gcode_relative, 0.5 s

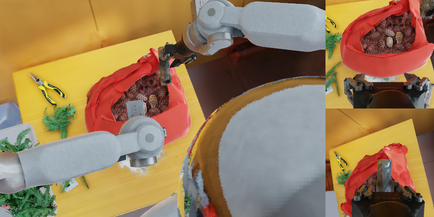R 523 -116 259, 23 33 -92, -23 -89 -38, 35. L 364 21 200, 34 -6 -94, -19 -98 0, 97. Camera 10 80 1289, 35 -13 -93, -34 -94 0

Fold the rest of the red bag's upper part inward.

T1 G91 G1 X0.0 Y0.0 Z0.0 A0.0 B0.0 C0.0 S0.0
T2 G91 G1 X43.2 Y-10.6 Z-26.9 A-0.4 B0.2 C1.4 S91.7
